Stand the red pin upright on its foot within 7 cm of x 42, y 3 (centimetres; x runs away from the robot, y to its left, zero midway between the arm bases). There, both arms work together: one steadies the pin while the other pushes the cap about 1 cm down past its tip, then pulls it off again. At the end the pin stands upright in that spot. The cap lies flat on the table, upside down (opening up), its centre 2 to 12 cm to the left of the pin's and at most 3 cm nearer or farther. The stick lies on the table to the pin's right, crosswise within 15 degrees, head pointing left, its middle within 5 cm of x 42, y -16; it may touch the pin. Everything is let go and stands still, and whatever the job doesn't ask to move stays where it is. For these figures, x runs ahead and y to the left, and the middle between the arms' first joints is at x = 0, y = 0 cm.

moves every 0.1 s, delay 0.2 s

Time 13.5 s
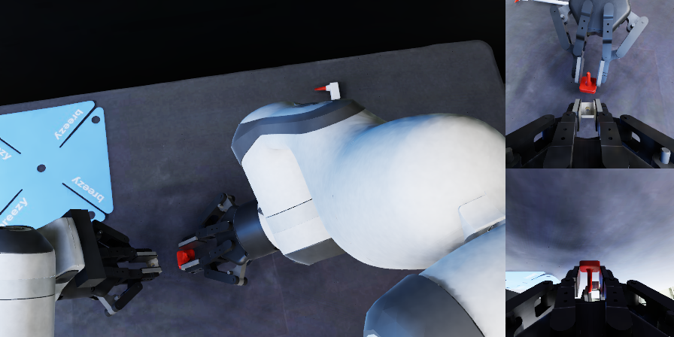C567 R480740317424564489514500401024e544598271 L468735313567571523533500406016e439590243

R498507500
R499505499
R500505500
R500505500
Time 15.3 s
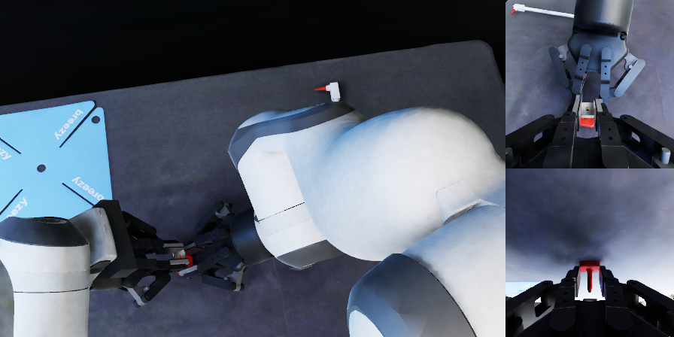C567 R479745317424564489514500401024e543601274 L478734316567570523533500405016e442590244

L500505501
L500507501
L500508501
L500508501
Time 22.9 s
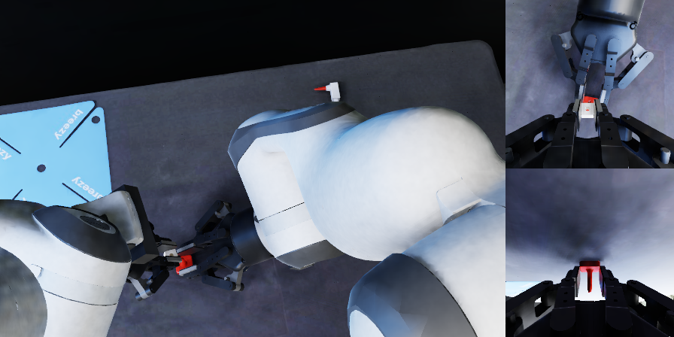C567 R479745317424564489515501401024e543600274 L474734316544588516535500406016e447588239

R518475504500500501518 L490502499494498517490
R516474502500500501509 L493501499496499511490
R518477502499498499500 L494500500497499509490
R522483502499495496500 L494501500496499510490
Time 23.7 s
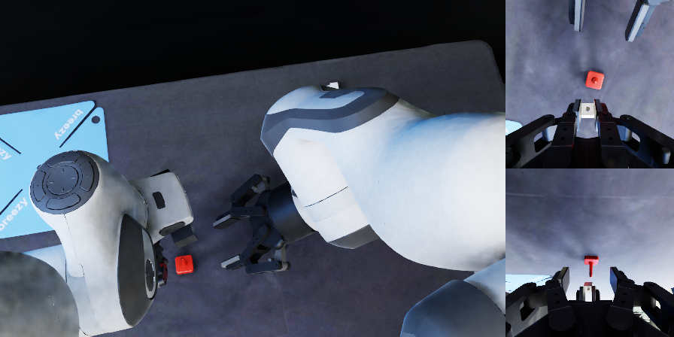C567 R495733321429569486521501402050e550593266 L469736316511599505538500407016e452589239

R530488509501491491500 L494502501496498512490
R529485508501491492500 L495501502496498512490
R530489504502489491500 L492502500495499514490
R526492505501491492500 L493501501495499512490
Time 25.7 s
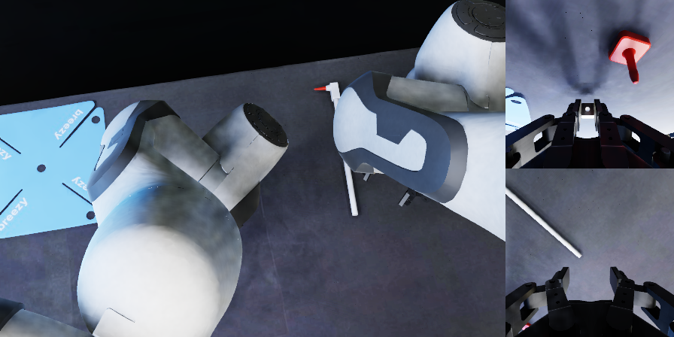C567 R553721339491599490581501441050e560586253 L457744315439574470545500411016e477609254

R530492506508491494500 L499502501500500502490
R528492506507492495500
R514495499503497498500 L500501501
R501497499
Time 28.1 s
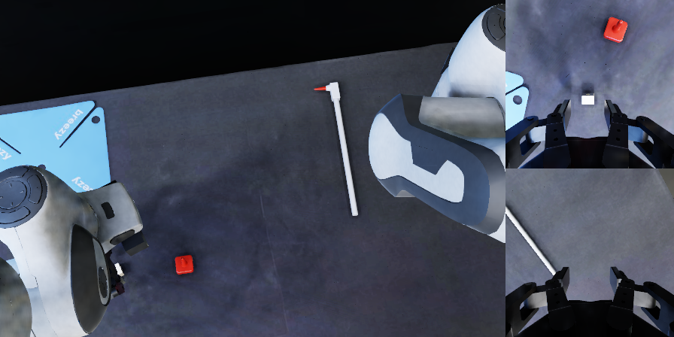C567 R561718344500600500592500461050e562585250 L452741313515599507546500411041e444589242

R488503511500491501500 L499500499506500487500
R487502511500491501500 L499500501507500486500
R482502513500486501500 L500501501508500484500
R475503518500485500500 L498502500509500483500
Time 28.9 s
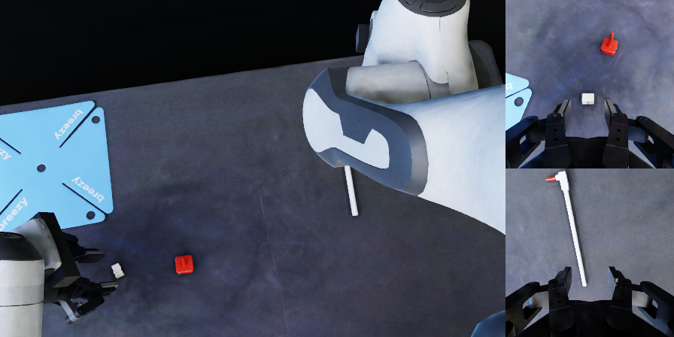C567 R544720355500600500600500497045e556589260 L450741312553581527546499411041e431591244

R493502505500495500500 L500501500503500495500
R491501507500495501500 L498501500503500494500
R493502505500495501500 L497502500502500495500
R494502505500496501500 L500500501502500495500
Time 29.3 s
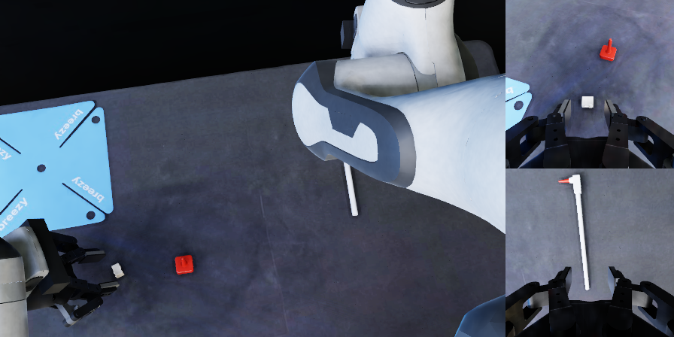C567 R541720357500600500600500503045e555590261 L450741312557577529546500411041e429591244

R494502505500496500500 L500501500502500496500
R494502505500496500500 L499501500503500496500
R496502504 L499501500502500497500
R497502502
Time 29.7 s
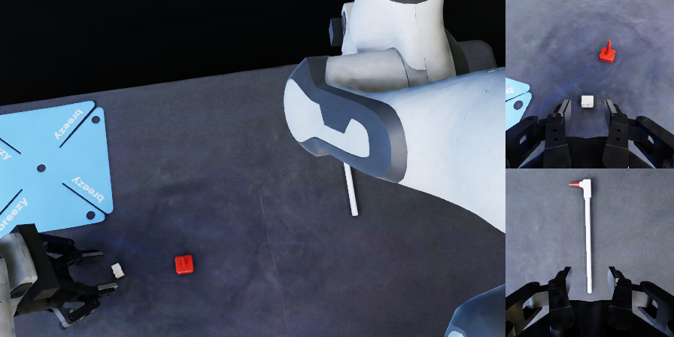C567 R539720359500600500600500509045e555590263 L450741312562572531545500411041e427592245

hold
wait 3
R500515506 L504503502
R500528511 L507505503
R500528512 L507506503
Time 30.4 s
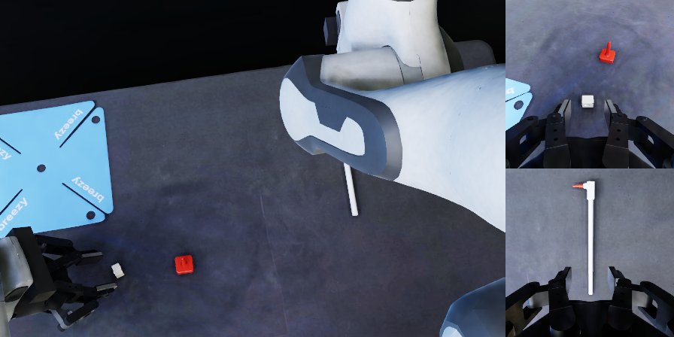C567 R539721359500600500600500510045e554592265 L450742312563571532545500411041e426593246

R500526511 L504505502
R499524511 L502503502
R500530512 L502503502
R500530510 L502504501
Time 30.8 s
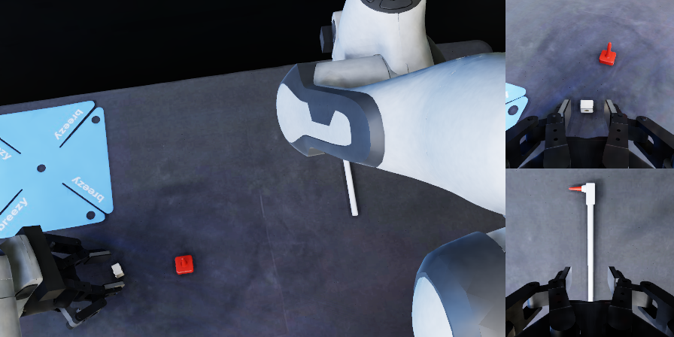C567 R539735364500600499600500510045e552599274 L452744313563571532545499411041e426594248

R500522506 L501504501
R499514503 L501502501
R500513501 L500501501
R500508502
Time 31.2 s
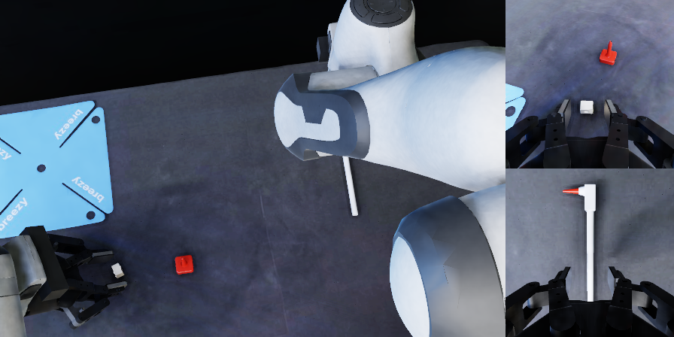C567 R538744366500600499600500510045e551604280 L453745313563571532545499411041e425595249

R500505501
R500502501500499501460 L500500500500499500460
R499501501500499501460 L500500500500500500460
R500500501500500500460 L500500500500500500463
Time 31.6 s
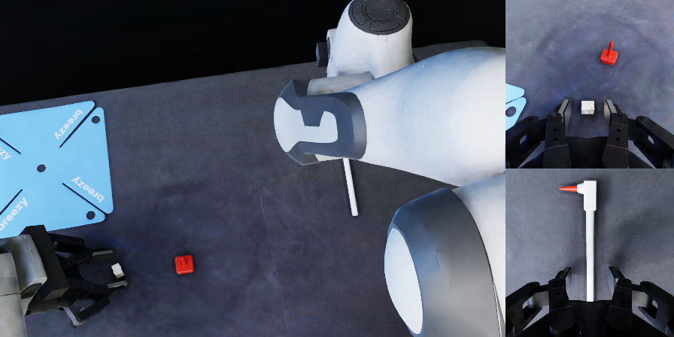C567 R538746366500600499599500510036e551605281 L453745314563571532546500411032e425595249

R500500501500500500469 L500500500500500500473
R500501500500500500478 L500500500500500500482
R500500500500500500487 L500500500500500500484
R500500501500500500492 L500500500500500500484
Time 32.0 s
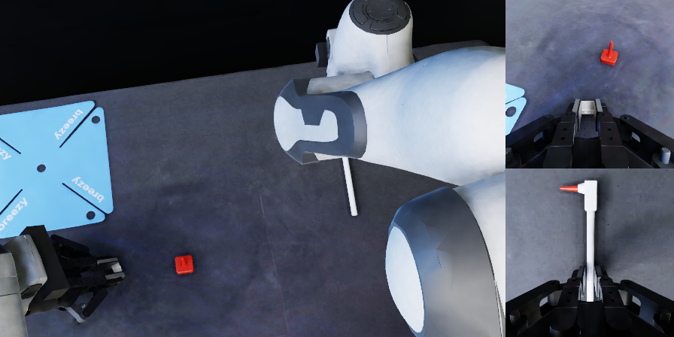C567 R538746366500600499599501510009e551605281 L453745314563571532546500411016e425595249

R500500501500500500492 L500500500500500500484
R500500500500500500492
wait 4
R500494500 L500491500
R500488500 L500482500
R500484500 L500483499
R501486499 L500492498
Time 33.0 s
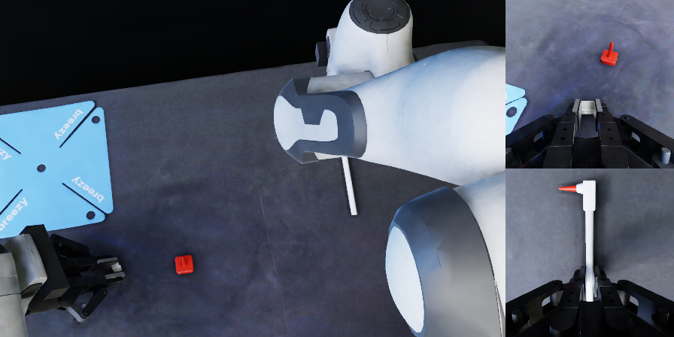C567 R538744367499600499599501510009e552604281 L453742314563571532546500411016e426594248

R501491499 L500502498
R501493499
R500492500
R500491500
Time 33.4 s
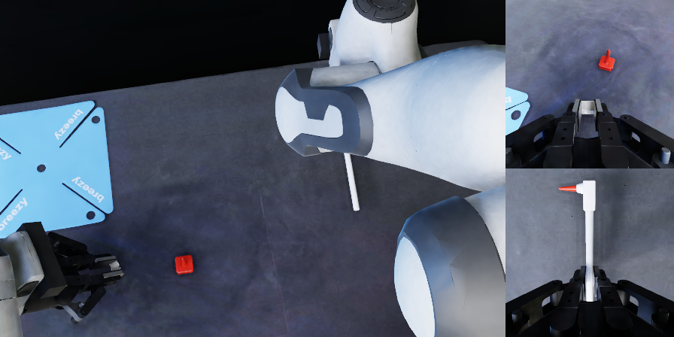C567 R538740366499600499599501510009e552602278 L453740314563571532546500411016e427592245

R500492500
R500495499
hold
hold
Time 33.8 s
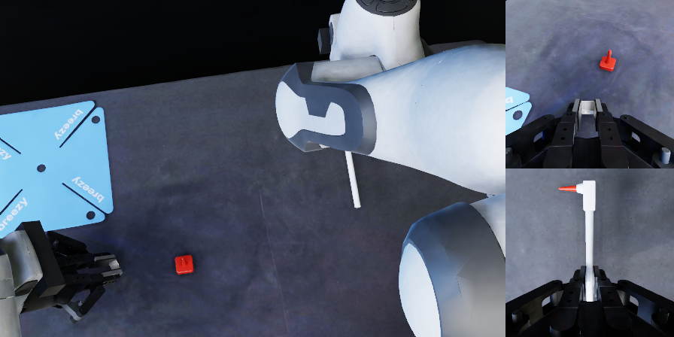C567 R538737366499600499599501510009e552601277 L453740313563571532546500411016e427592245

hold
hold
R497499494500492500492 L501500500497495506490
R494500487500484500492 L501500500494491512490
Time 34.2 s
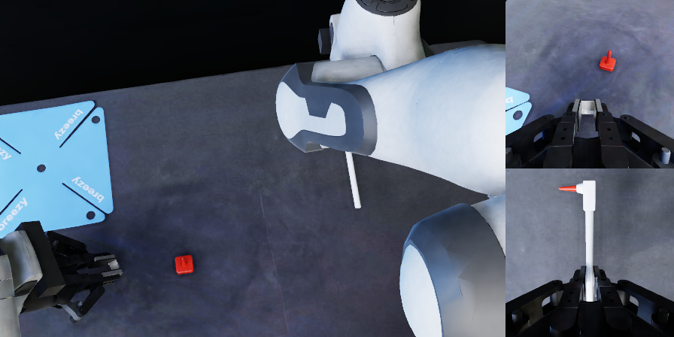C567 R538737366499600499599501510009e553600276 L453740313563571532546500411016e429591245

R493500481500481500492 L505498500492489515490
R494500482501482500492 L507498501492489514490
R495500483501482501492 L501501501491488513490
R494500484500482501492 L501501501491488513490
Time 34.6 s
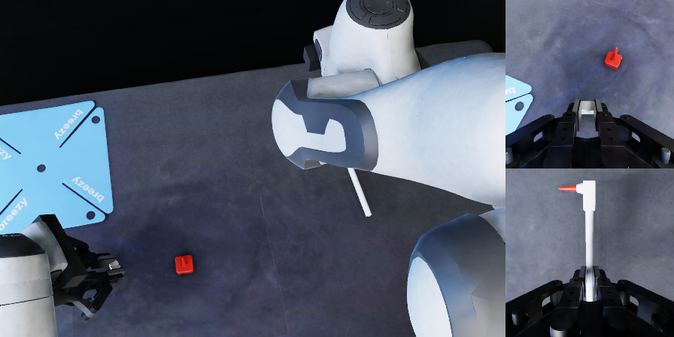C567 R536737360500600499594500535009e553598274 L453740313545584531558500418016e435590242

R494499483500482500492 L503500502490489513490
R493499484500481500492 L502500502489489513490
R493499483501481501492 L500502501491492509490
R497500490500490501492 L499502500492493508490
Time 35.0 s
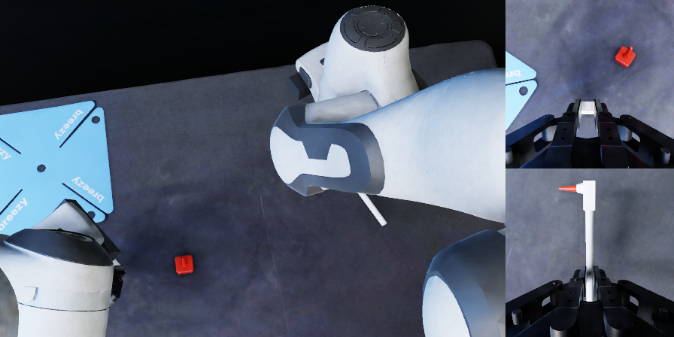C567 R533737352500600499578500562009e554596271 L454740314524594524571500430016e441589242

R498500490500490500492 L500500501493493507490
R497500495500492500492 L502499501494494506490
R495500489500489500492 L501500500492492508490
R496499487501484500492 L500501501490491508490
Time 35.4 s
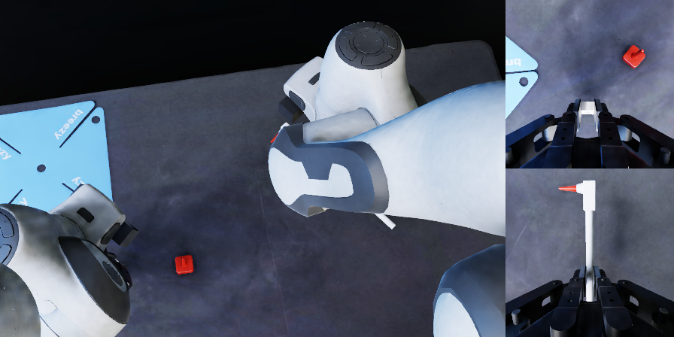C567 R532737348500600499570501571009e555594269 L454740314514598517577500436016e445589242

R497500489500490500492 L500500501492493508490
R496499489500490501492 L500499503491492508490
R495499489500484501492 L499501502489490508490
R493500482500481501492 L500501504486489509490
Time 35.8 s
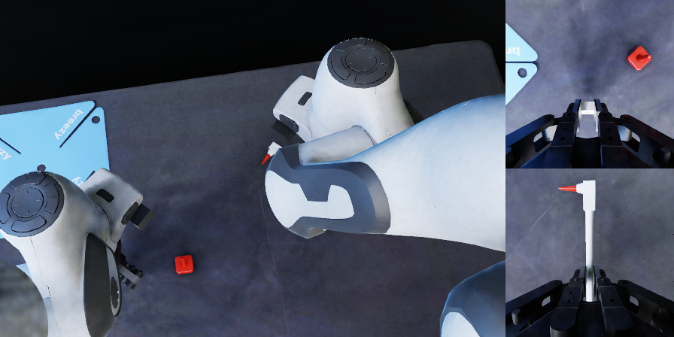C567 R531737344500600499556500583009e555592266 L454740314504600506584500445016e450589241

R493500482501482500492 L502500507487489509490
R494500483500482500492 L500501504486490508490
R495499484500482500492 L500501504486490508490
R494499484500482500492 L501501505486489507490
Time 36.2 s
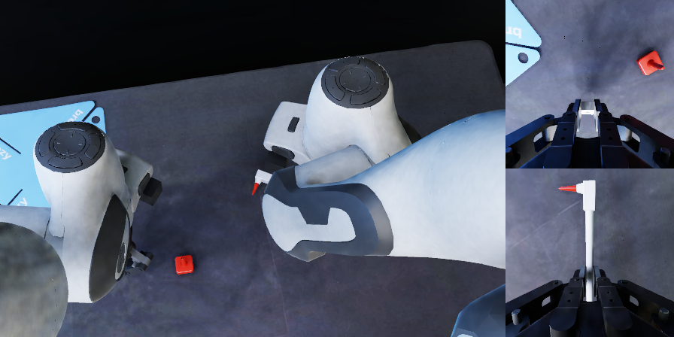C567 R528737337500600499531501595009e556591263 L454740314493599485591500459016e454592245

R494499484501482500492 L501501505486489506490
R493502483500481501492 L502502504485489505490
R494504483500481501492 L502502504485489504490
R496512486500485501492 L502502505485489503490
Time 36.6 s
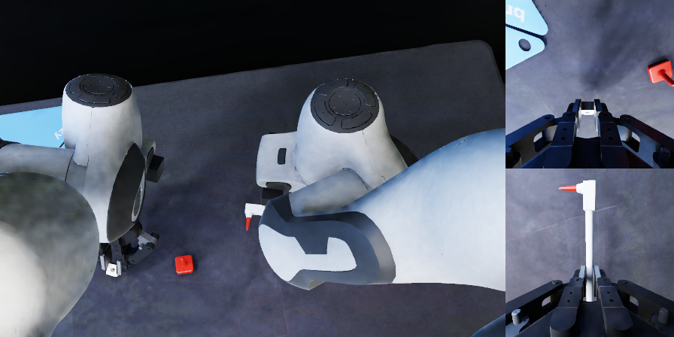C567 R526737330501600499504501600009e556590261 L454740315490592463597501475016e458599253

R496518489500488500492 L502503504484489502490
R497519494500493500492 L502504504484489502490
R499515499501497500492 L502505505484489502490
R500508502 L504509505488491501490
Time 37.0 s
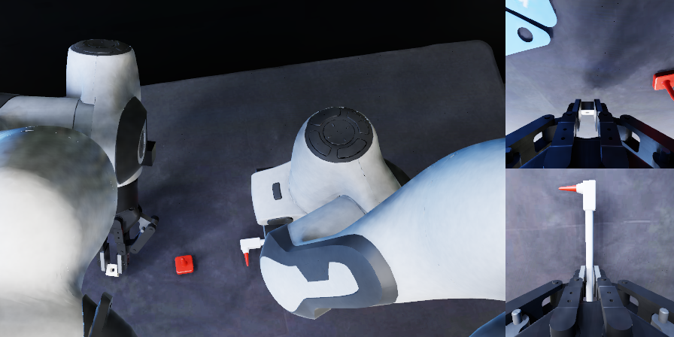C567 R524743325500600499486501599009e556590263 L453741315494581441600501490016e460608262

R500506501 L503512504490493500490
R499503500 L503511503494496499490
R499502501 L503507502497498499490
R500500501500500500532 L504503503
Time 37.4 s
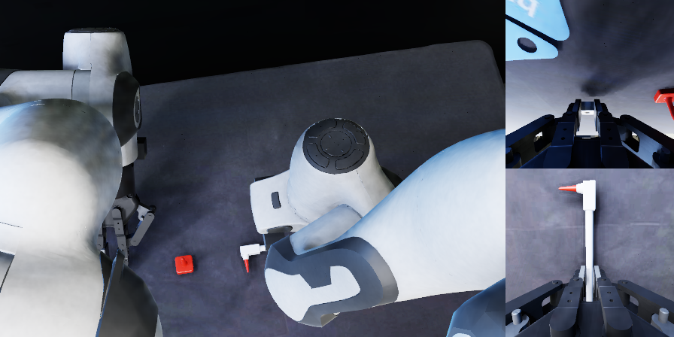C567 R524745325500600500485500599009e555592265 L453745316500571429600501501016e460618271

R500500501500500500532 L504501500
R500500501500500500531 L503502500500499499525
R500499501500500500522 L503501500500499499525
R500486500500500500514 L502501501500500500524
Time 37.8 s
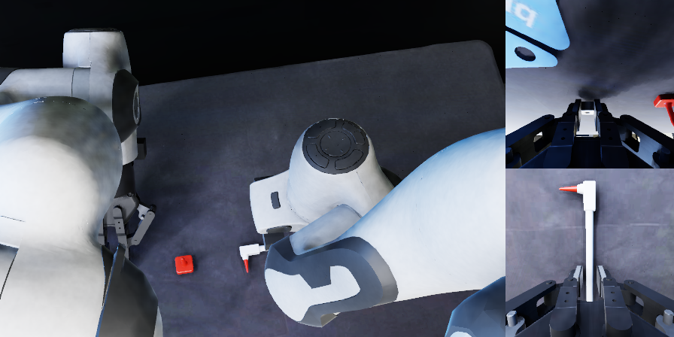C567 R524745325500600500485500599028e555592265 L453745316500571429600501501017e459620272

R500473500500500500506 L502500501500500500516
R503462499499499500518 L502494501500500500508
R506462498499499500517 L500488501
R507465499499500501514 L499483502
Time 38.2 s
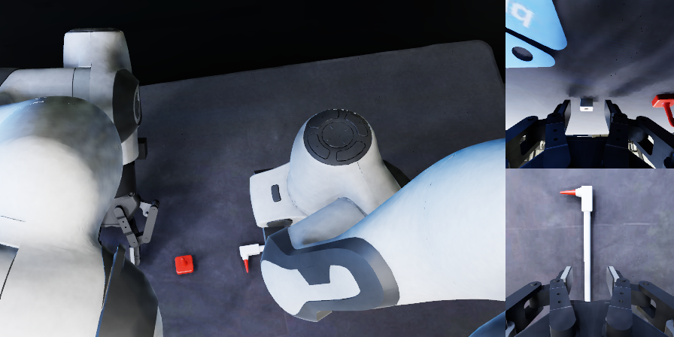C567 R525734326501600500484500599050e556588256 L454744316501571429600501501041e459619271

R504479499500500501505 L499489501
R506471499500500500526 L495482500506500500509
R510460499500500500526 L491471499512500500509
R510464500500500500523 L487463498516500499517
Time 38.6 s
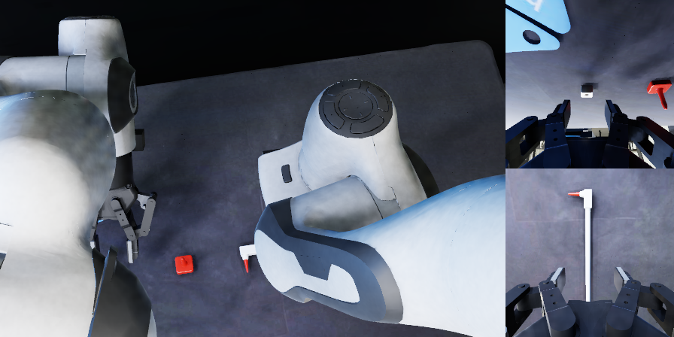C567 R528723326500600500485500599067e556583244 L452737317500574433600501501048e457611265

R503485498499500500514 L486468495517500499512
R498509498499500500505 L491492496510500500508
R499507501 L494495496509500501511
R500498502 L494491500509501501511
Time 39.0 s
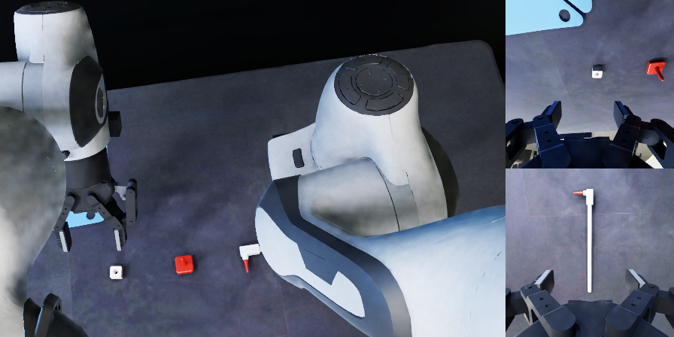C567 R529717325500600499485501599085e556582237 L448726316502585447600500502062e454599255

R500498500 L492484499511501500510
L494489495506500499500
L495496499505500500512
L497498501505500501512
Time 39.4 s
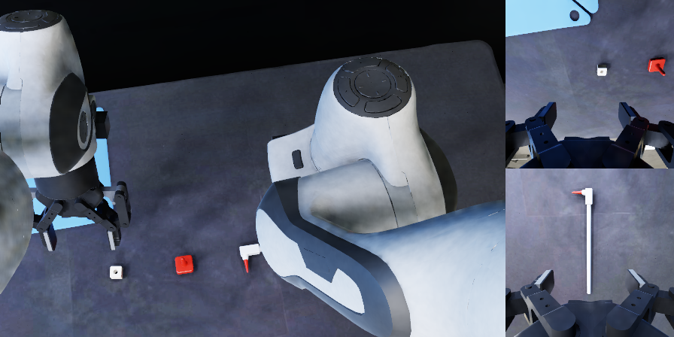C567 R529716326500600500485500599085e556582238 L446721316501591458600500502073e451593247

L496494500506500500508
L495491498505500500500
L495494498505500500500
L497496500505500501500
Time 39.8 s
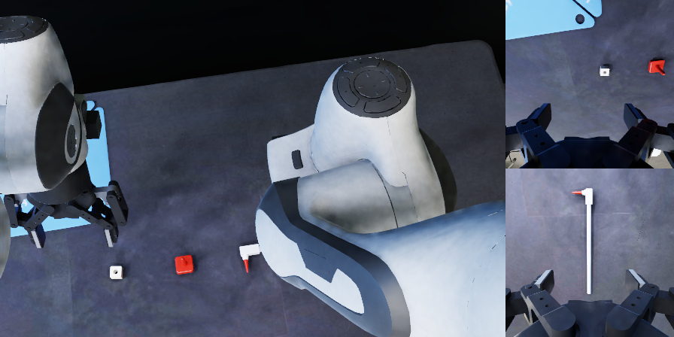C567 R529716326501600499485501599085e556582238 L444719316501593464600500502085e448589241

L498495499505500500500
L498497499
hold
hold
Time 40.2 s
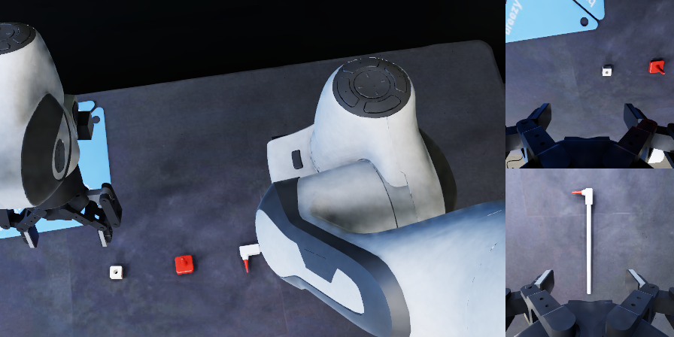C567 R529716326501600500485500599085e556582238 L443717315501595469600500502085e447588238

hold
hold
hold
hold
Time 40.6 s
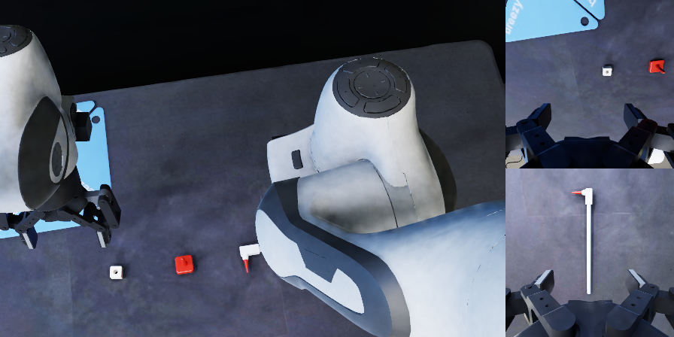C567 R529716326501600500485500599085e556582238 L443718315500595469600500502085e446587237

hold
hold
hold
hold
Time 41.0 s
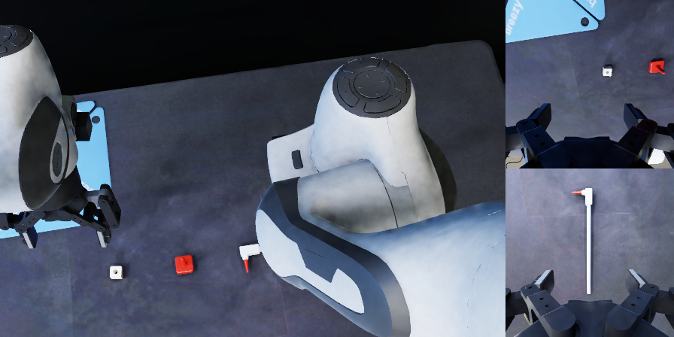C567 R529716326501600500485500599085e556582238 L443718316500595469600500502085e446587237

hold
hold
hold
hold
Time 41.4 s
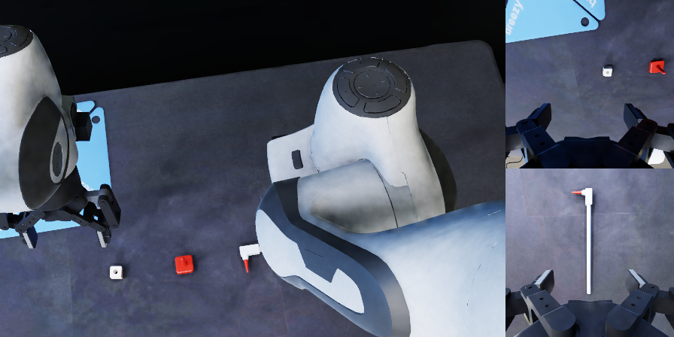C567 R529716326501600500485500599085e556582238 L443718316500595469600500502085e446587237

hold
hold
hold
hold
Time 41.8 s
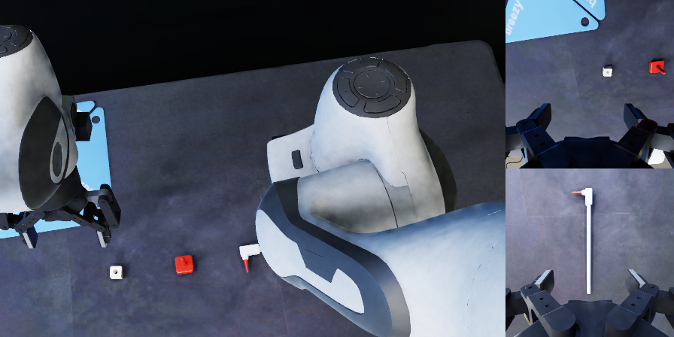C567 R529716326501600500485500599085e556582238 L443718316500595469600500502085e446587237

done
